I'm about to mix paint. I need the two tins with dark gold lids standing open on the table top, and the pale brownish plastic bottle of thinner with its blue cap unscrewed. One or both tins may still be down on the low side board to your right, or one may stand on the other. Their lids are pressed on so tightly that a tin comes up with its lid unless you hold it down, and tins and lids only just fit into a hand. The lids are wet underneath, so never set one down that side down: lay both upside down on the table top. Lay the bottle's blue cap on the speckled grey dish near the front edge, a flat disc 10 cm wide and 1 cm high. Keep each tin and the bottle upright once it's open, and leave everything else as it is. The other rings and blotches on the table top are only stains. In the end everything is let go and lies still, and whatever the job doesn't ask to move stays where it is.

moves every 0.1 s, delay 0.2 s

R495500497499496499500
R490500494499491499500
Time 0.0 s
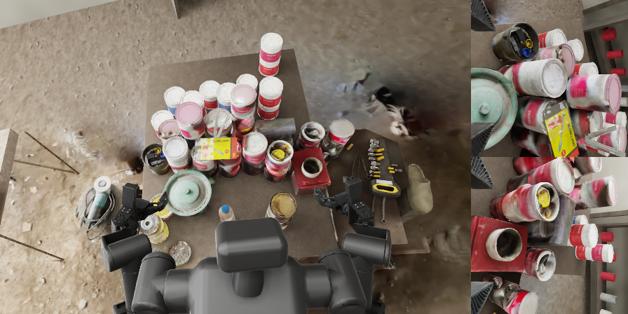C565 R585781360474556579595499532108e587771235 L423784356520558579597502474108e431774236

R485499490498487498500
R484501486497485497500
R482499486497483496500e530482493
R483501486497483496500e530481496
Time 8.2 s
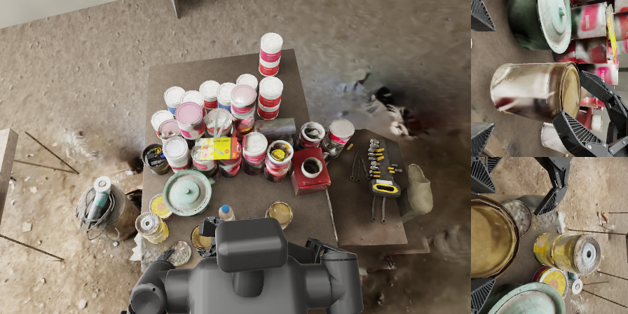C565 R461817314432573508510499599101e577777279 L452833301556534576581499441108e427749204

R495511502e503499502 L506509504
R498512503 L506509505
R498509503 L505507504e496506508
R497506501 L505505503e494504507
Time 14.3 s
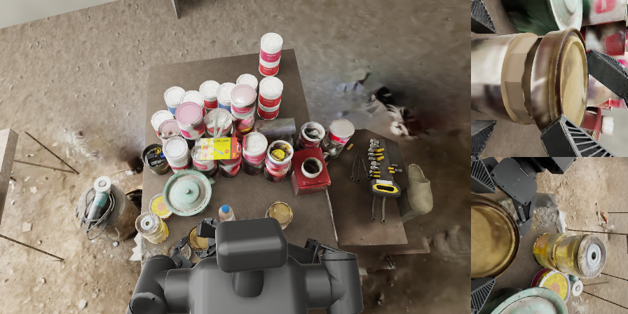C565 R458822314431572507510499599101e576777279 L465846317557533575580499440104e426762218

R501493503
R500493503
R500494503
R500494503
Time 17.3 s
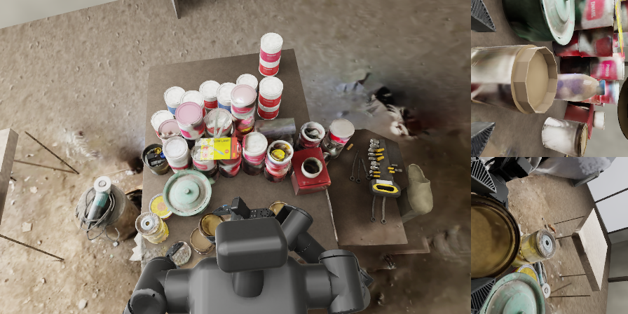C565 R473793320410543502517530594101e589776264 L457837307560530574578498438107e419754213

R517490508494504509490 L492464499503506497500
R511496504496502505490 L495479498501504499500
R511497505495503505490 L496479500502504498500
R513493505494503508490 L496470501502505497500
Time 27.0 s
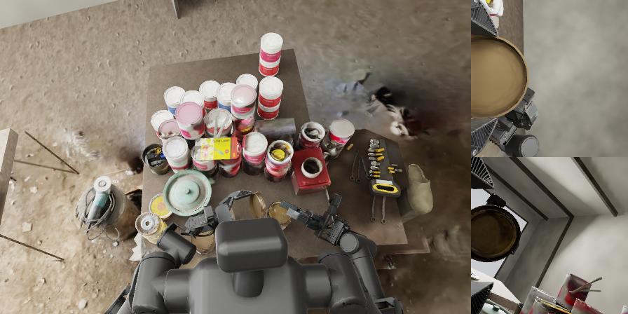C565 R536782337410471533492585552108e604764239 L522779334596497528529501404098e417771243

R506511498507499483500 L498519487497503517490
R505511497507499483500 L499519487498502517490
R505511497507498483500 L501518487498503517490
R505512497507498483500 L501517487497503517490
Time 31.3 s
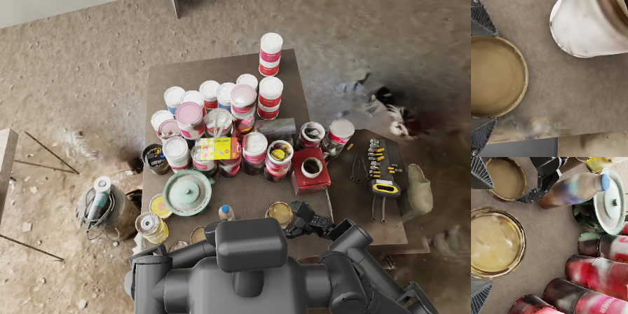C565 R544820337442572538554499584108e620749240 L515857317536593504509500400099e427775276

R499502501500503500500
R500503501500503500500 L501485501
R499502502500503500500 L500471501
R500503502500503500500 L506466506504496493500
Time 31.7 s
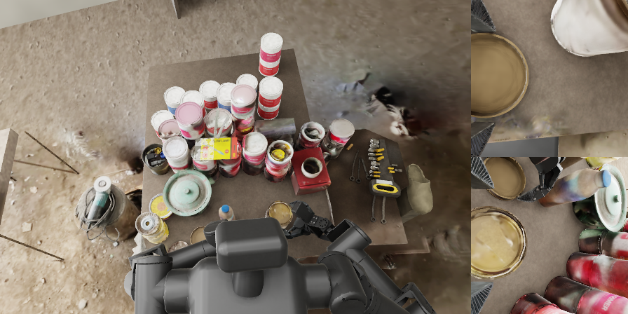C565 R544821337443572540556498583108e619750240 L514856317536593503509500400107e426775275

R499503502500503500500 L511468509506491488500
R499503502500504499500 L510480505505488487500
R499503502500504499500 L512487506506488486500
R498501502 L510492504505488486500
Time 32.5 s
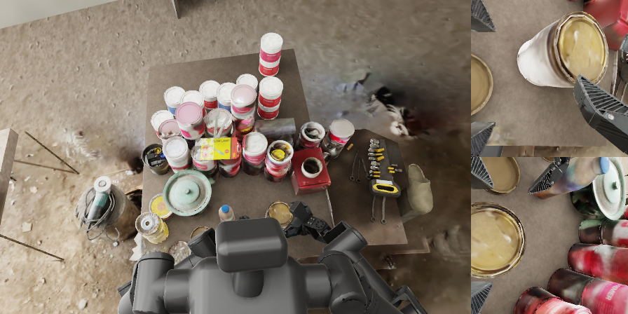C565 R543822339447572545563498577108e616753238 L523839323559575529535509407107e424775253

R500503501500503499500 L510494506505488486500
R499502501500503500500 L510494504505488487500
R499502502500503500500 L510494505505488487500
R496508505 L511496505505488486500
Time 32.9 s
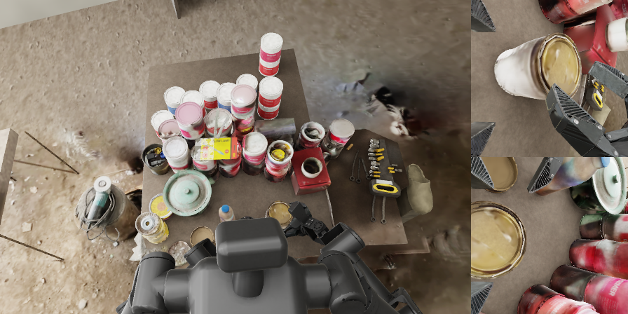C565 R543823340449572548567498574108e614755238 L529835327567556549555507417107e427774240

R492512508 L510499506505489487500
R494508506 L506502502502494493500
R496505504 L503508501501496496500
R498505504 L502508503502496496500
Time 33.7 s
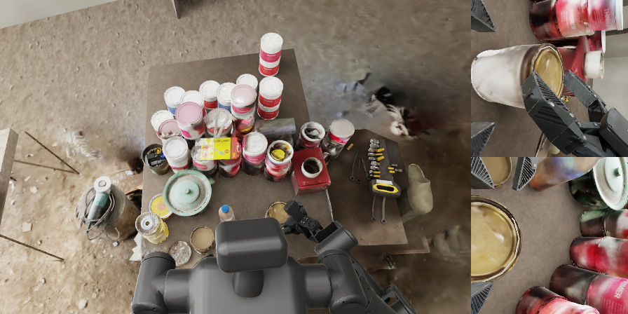C565 R540828343449572548568499574108e611759240 L534837329567536565570500428107e435775235

R499503502 L503504503501498498500e500503510
R499503502 L503505501501499498500e498503512
R498503502 L503503502
R499501502 L501503501
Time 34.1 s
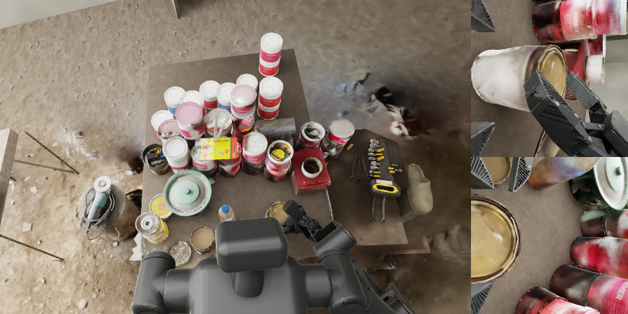C565 R539829343449572548568499574108e610760241 L534839330566534567572498430107e437776237

hold
L502498501
L502499501
L501499501
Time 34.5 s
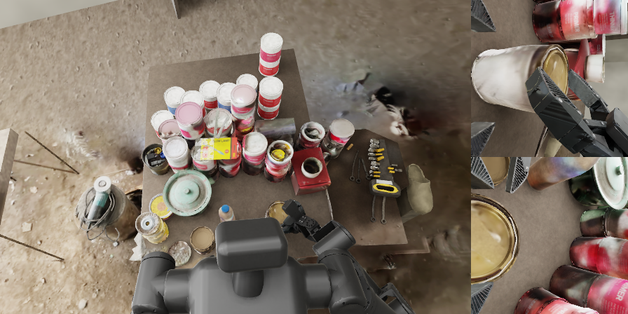C565 R539830344449572548568499574108e610760241 L534840330566533567571499430107e436776239

hold
hold
R500500500500500500477 L509503509
R500500500500500500477 L516506516
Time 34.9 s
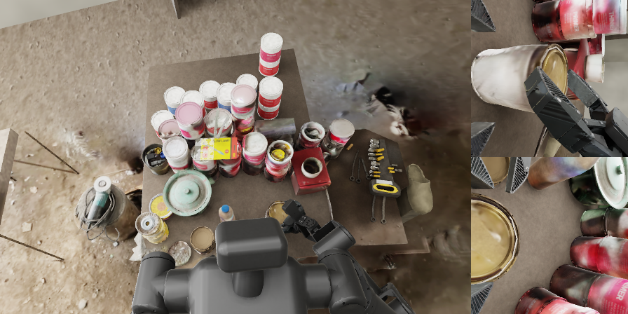C565 R539830344450572548568498573108e610760241 L534840330566533567571499430107e438777240

R501501500500500500480 L513503513
R501501500500500500481 L510504510
R501501500500500500481 L511507510e505505518
L511505510e504505521
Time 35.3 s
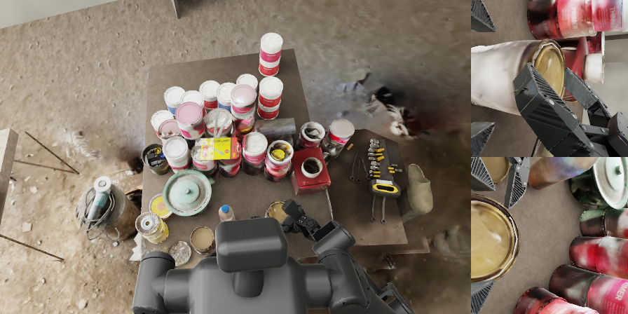C565 R539829344450572548568498573105e610760241 L539841335566532567572499430107e441778243

L509504509
L506504506
L506502505
L505502504e499502513
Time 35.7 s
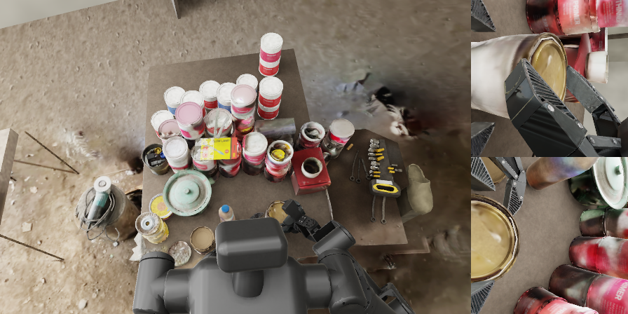C565 R539829344449571548568498573105e610760241 L543843339566533567571499430107e443780250

L505502504e498502515
L504502504
L503503504
L503502504
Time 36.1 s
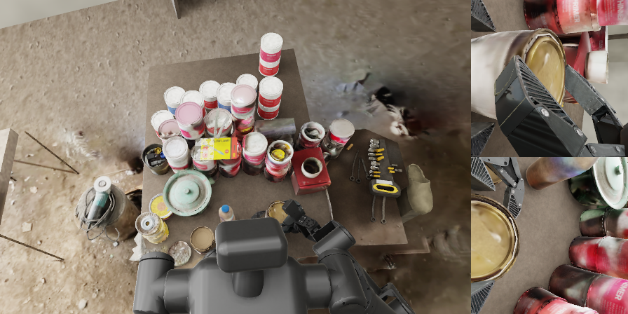C565 R539829344449571548568498573105e610760241 L545844341566533567571499430107e444780253

L501501503
L500500501e497500506
Le497500506
hold
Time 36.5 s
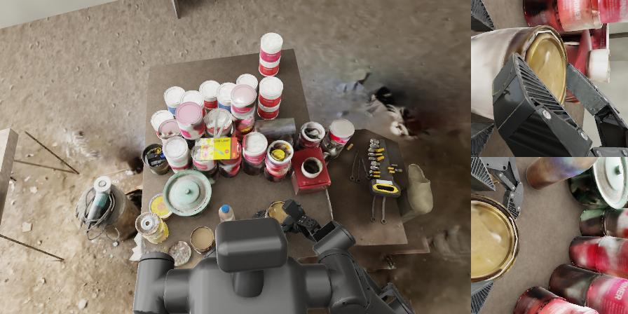C565 R539829344449571548568498573105e610760241 L546845341566533567572498430107e444780255

hold
hold
L499500501500499500477
L499500501500499500477
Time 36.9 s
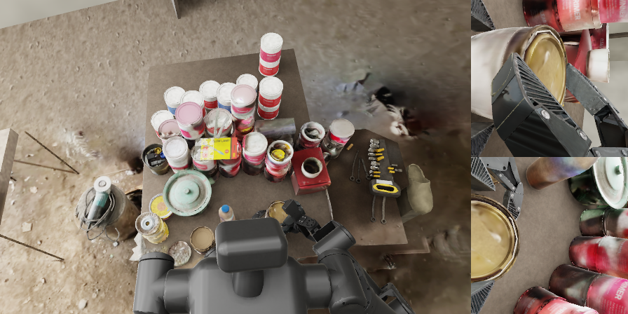C565 R539829344449571548568498573105e610760241 L546845341567533567571499430107e444780256

L499500501500499500478
L499500501500499500478
L499500501500499500478
hold
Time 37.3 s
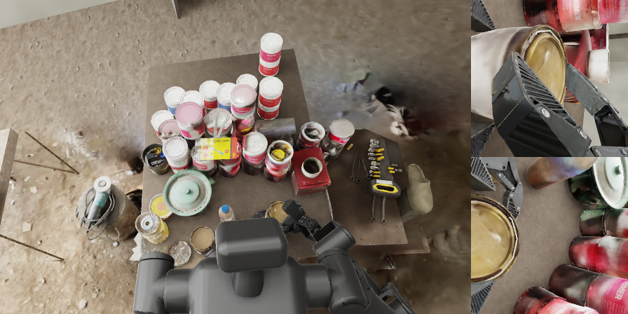C565 R539829344449571548568498573105e610760241 L546845341566533567572499430107e444780256

hold
R500496499
R500491499
R499485500
R497481502 L497501503e495500508
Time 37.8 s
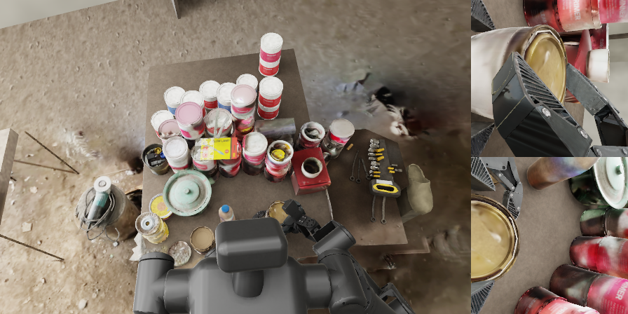C565 R539829343450572548568498573105e610760241 L546844341567533567571499430107e444780256

R495478502 L495504503e494500509
R498481501 L497500503
R497484501
R496485502 L502500498
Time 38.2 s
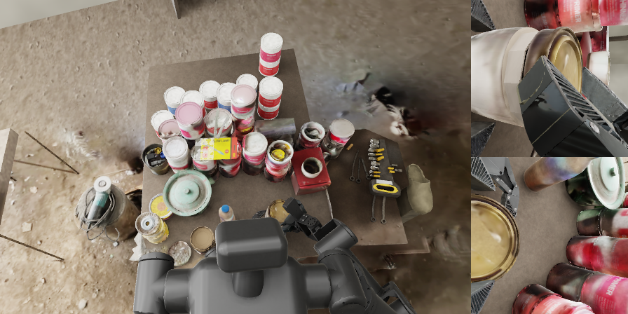C565 R539824343451573548568498573105e611760241 L545845342566533568572498431107e443780257

R496487502 L502500498
R496488502 L501500498e495500509
R496488502 Le494500510
R496488502 L502500499
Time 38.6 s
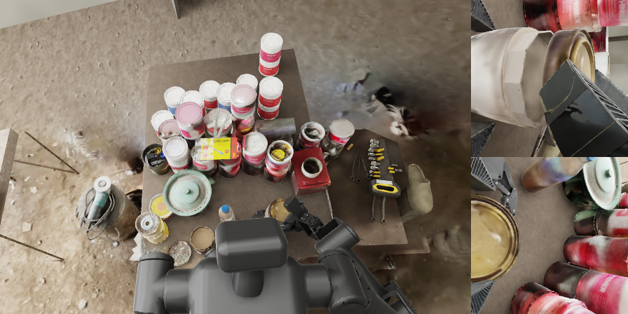C565 R540820343451573548568498573105e611759241 L545845342565533568573499431107e443780258

R496489502
R496490502
R496492502
R496494502
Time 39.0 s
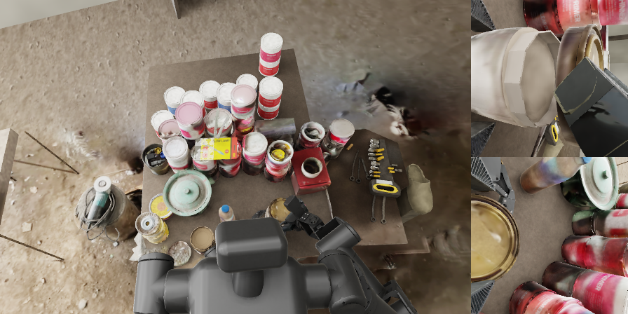C565 R540818343451573548568498573105e611759241 L546845342566533568572499431107e442780260

R496495502
R496495502
R497496501
R498497501
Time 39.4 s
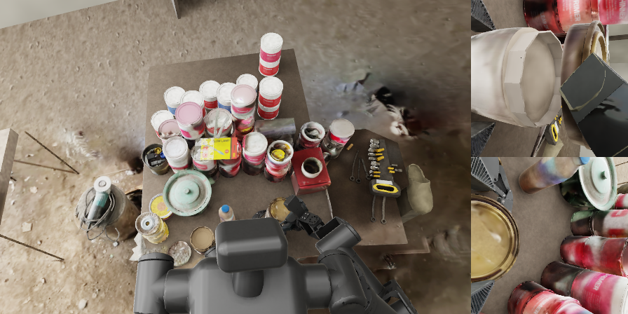C565 R539817343450572548568498573105e611759241 L546845342566533568572499431107e441780260

R499498501
hold
hold
hold
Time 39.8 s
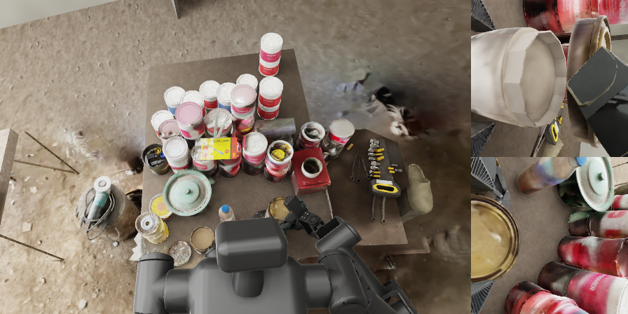C565 R539816344450572548568498573105e611759242 L546845342566533568572499431107e441780260

R499494500499500504490 L499500500500500500514
R498489499497500509490
R499484500496501513490
R500481501495501516490
R501479502495501517490 L494496494
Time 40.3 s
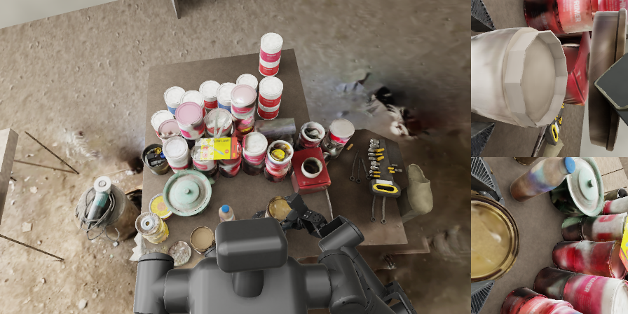C565 R537811343440567545567510574105e610759240 L546845342566533568572499431107e440780260

R502480502495501517490 L487493487e480496495
R501482502495501517490 L481491479e471494490
R501484502495502516490 L480488473500502500500
R502490502497502510490 L486491480
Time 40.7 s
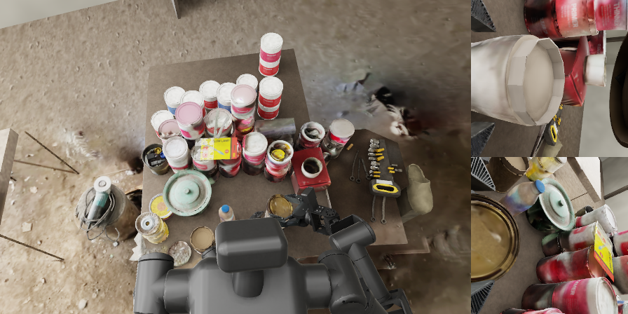C565 R535803342426554540562530573105e608760238 L542842339565532568572499431107e436779258

R501489502497501510490 L489486483500502498500
R498485500496500514490 L490474483501503497500
R501491502497501510490 L493481486501503497500
R501491502497501510490 L499478491501504496500
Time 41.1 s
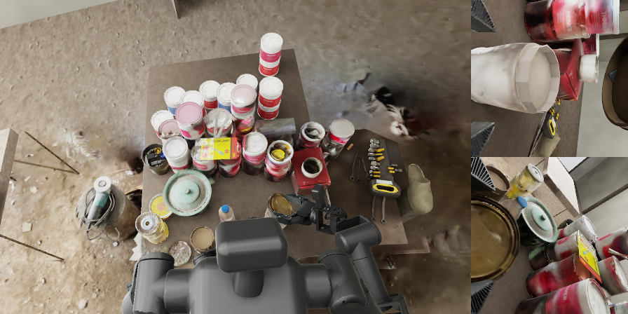C565 R534797342417541538555546570105e605762237 L535836332568530567571499429107e426776255

R498486501496500514490 L501470493502505496500
R500491502497501510490 L500476495502504497500e490495494
R500492501496501510490 L501476495502504496500e492495494
R498488499495500515490 L500470496503505495500
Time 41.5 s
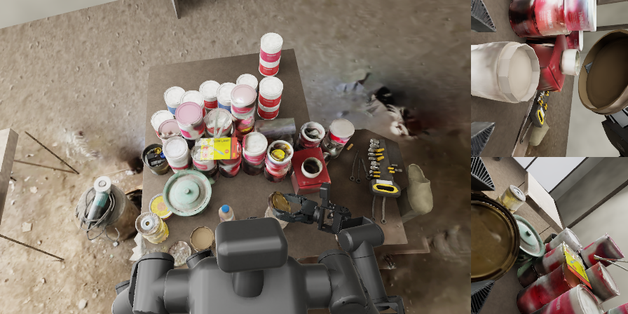C565 R534792343411528536545559567105e602764237 L535824328574524563565497424107e418773253

R500492502497500511490 L500475498502504496500
R500492502497501510490 L497475500502504496500
R498488501496501514490e487508502 L496468500504506495500
R500493501496500511490e489507502 L496474502504504496500
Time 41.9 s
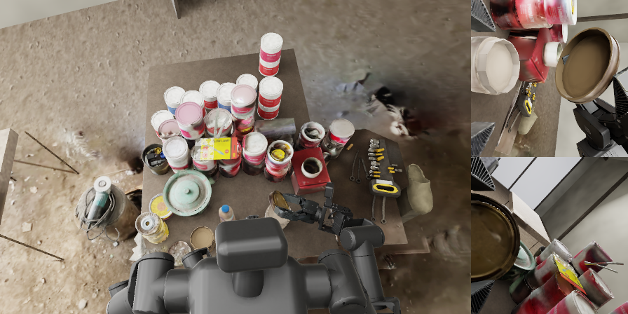C565 R533788342407515535535569564105e600766238 L535815327578518559561496421107e415771253

R500493501496500511490 L494475503503504496500e491494500
R499489501496501514490 L492469501504507494500
R499493501496501510490 L492476503503504495500
R499493501496500511490 L489478504503505495500
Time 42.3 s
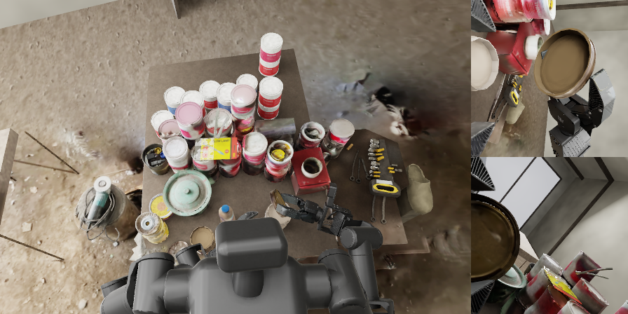C565 R532783342406499534521578559105e596769239 L533803327584510553554496416107e410768254

R499490501496500514490 L486471504504507493500
R498495500496500510490 L487478507504504496500
R498494500496500511490 L486479507504505495500
R497490500496500515490e498502501 L482474507505508493500
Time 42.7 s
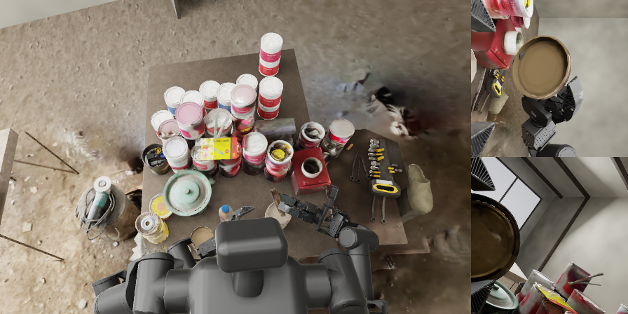C565 R532780342407485535507583555105e593771240 L529793328588500547547496412107e405765256

R497494500496500511490e502499500 L484484509504505496500
R498497499496500509490 L491483510504504496500
R498494499496500511490 L496479510504506495500e502502505
R497494499496500511490 L496479512504505496500e503503506
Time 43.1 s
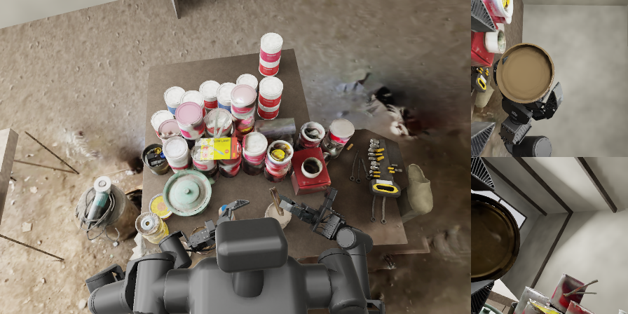C565 R531776342411471536492586550105e591771240 L523784330592491538538498408107e402762259

R498495500497500509490 L503486510502502497500
R499496500498500507490e505498501 L509492508
R499497500498500506490e509497501 L511495506500501499500
R498502499497499504490 L509495504
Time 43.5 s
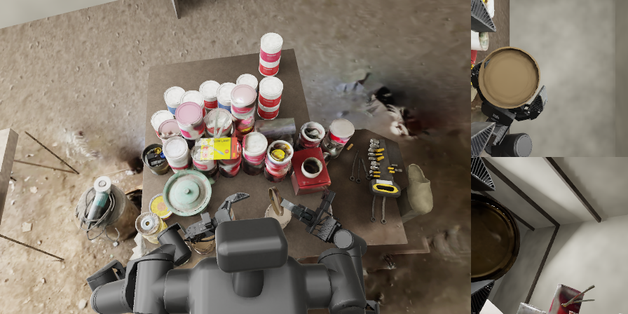C565 R530772342417460538480586547105e589772240 L523778333593485532533500405107e403763262

R498501499498499503490 L507497503
R499500500499500502490 L506497502500501499500
R499499500499500503490 L506497502
R499499500499500503490e506497500 L506498502
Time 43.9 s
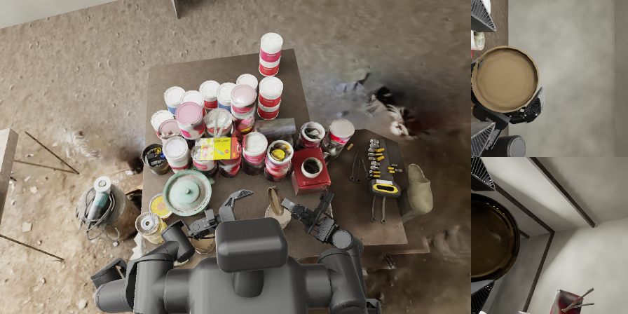C565 R530772342419456538474586544105e591772240 L527776335594484531532500405107e405765264

R499499500499500503490e508497500 L506499502
R498502498 L505498501
R499502499 L503498500
R500502500 L502499499
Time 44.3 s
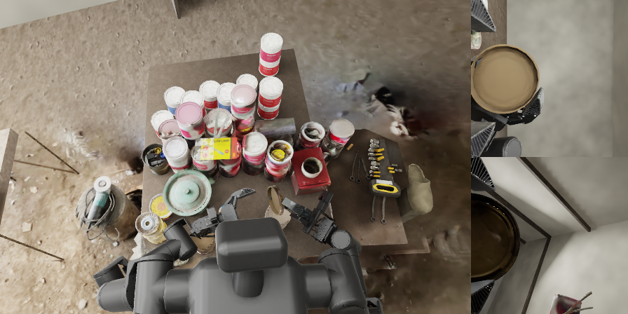C565 R530770342421453539471585544105e592771241 L528775336594483531531500405107e406766264

hold
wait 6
L509499502
L517498504
L515497504501500499500
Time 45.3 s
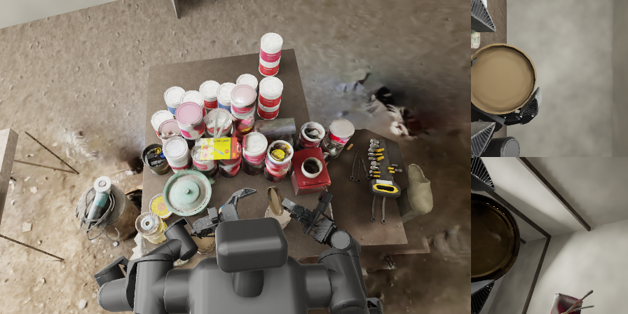C565 R530771342421453539471585543105e592771241 L529775336594483531531500405107e407767265

L511498504
L510499504
L510499504
L505500503
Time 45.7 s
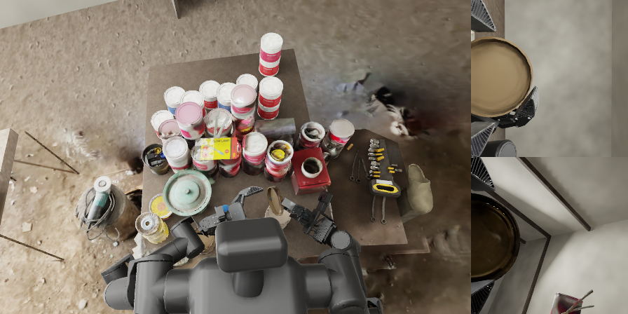C565 R530771342421453539471585543105e592771241 L535774337594482531531500405107e411769266

L504500502
L504501503
L505500503
L505501502
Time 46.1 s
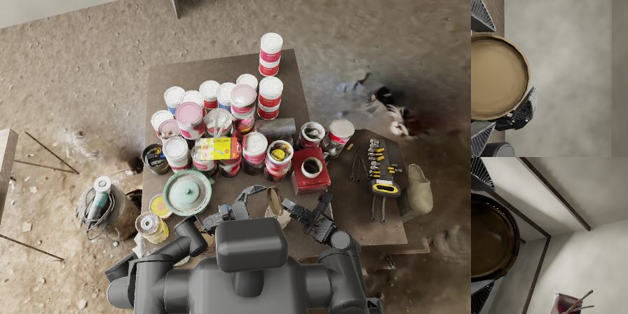C565 R530771342421453539471585543105e592771241 L538773338593482531531500405107e413770268

L505500502
L504501502
L502501502
hold
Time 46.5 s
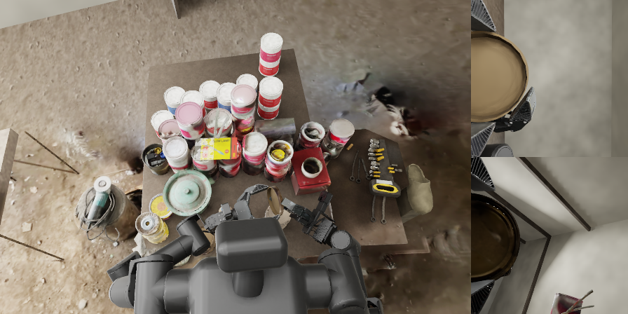C565 R530771342421453539471585543105e592771241 L540773339593482531531500405107e415771268

hold
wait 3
L500500500500500500477
L500500500500500500477
L500500501500500500481
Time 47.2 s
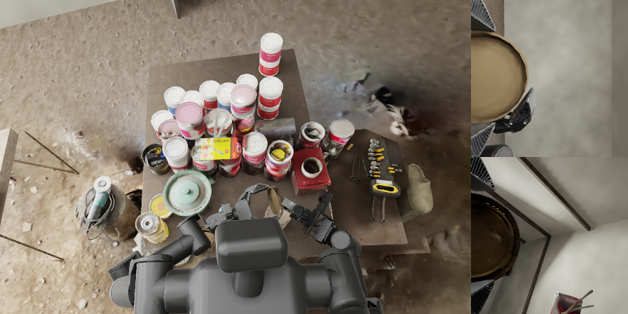C565 R530771342421453539471585543105e592771241 L541773339594482531531500405106e415771269

L500500501500500500482
L500500501500500500482
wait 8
R499500499499499500514
hold
hold
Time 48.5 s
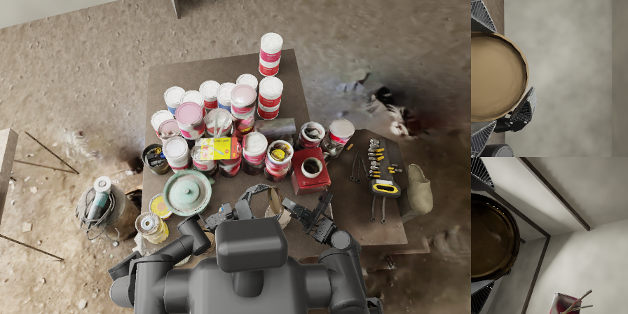C565 R530771342421453539471585543105e592771241 L541773339594482530531500405104e415771269

hold
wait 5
R511506494
R522513489501500499500
R524519487505499492500 L486505499499500502490
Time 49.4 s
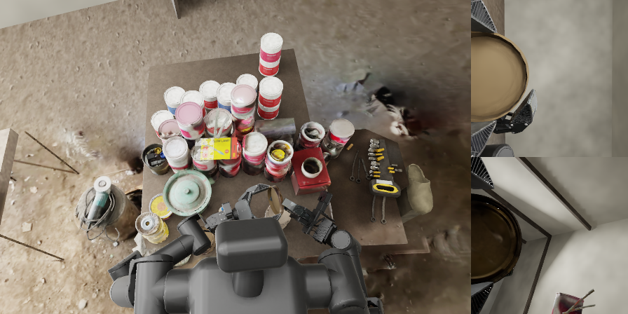C565 R530771341421453539470585543108e593771241 L541773339594482530531500405104e415771269

R520519487509498487500 L474510496499500503490
R511513491509498487500 L473519497498501508490
R503508495508498487500 L477525501497502512490
R499503497507498490500 L483519504498502510490
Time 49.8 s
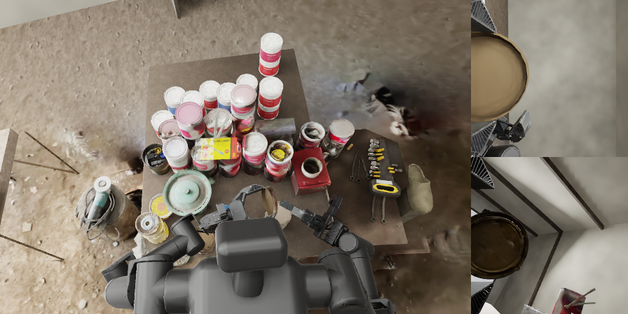C565 R538778336415460533480584550108e599767240 L534776339594487531531500405104e410768268

R499503497508497489500 L490520509498502512490
R498505496510497487500 L494526512497502516490
R498504496511497485500 L494527514497503517490
R498505496511497485500 L494527514497503517490e500497515
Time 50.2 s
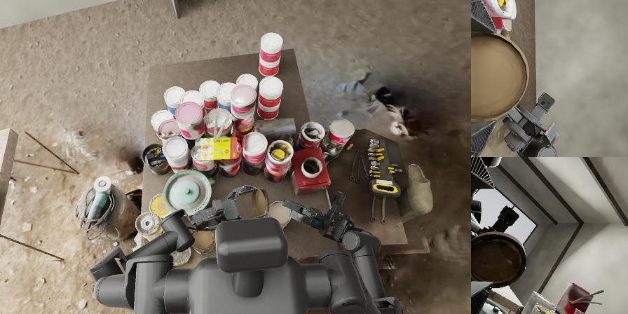C565 R538780335407473525494578562108e604765240 L527789343595510529529502404104e404763271

R499505496511497485500 L495528514496503518490e503499516
R498505496510497485500 L496525516497502517490
R498505496510497485500 L496524517498503517490
R499505496511497485500 L497527514497503517490
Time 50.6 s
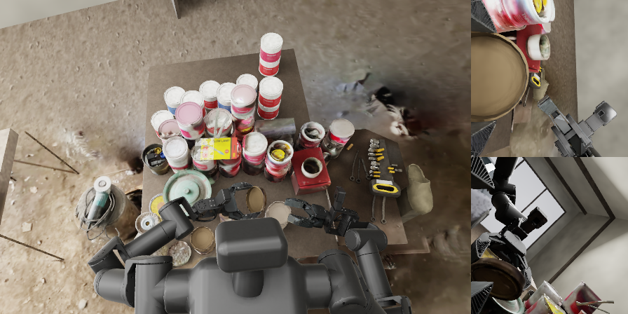C565 R538782334402489519506569572108e608762240 L524801348591534525526503403104e403761277

R499506496511497485500 L496527515496503517490
R499505496511496485500 L496528514496503517490
R498505496511496485500 L496528516497502517490
R498505497511497485500e506493496 L496529514496503518490
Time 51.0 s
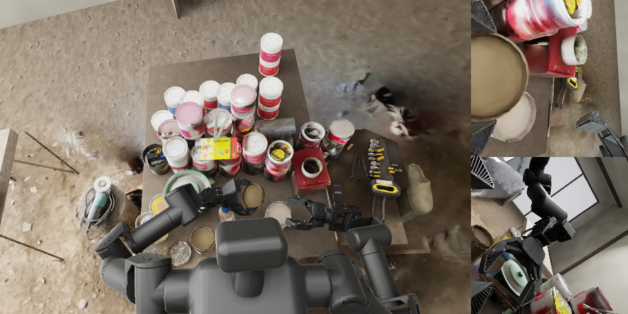C565 R537784332401508514516554583108e612758240 L521813355580557519522503402104e408761288

R498505496511497485500e505493495 L496529514496503518490
R499504496511497485500 L496529516497503517490e530498529
R499504496510497486500 L496531514496503517490e532498526
R499505496509497487500 L497533512496502516490
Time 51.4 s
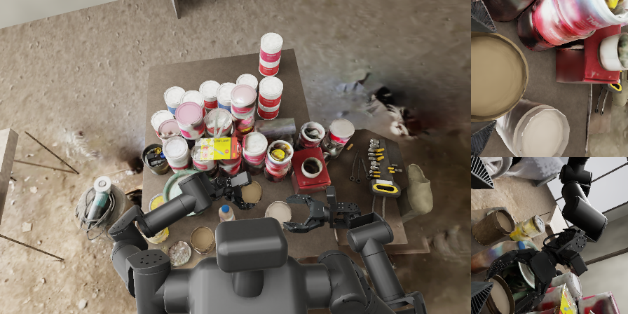C565 R537787331405530513522532592108e615754239 L518827363560579513517503402104e418759302

R499503497506498491500 L498523508498502511490
R499502497506498492500 L497525506498502509490
R500504498507498490500 L497532506498502509490
R499503498507498490500 L499533505498502508490
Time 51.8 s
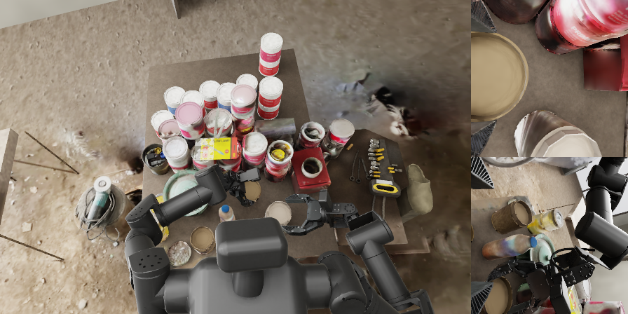C565 R537788330411543514523518595108e618750238 L516838367545589508515502401104e429758310

R499502498504499494500 L499521502498501506490
R500502498503499496500 L500517500499500503490
R501503499503499495500 L501518500
R500502499503499495500 L500519497499501501490
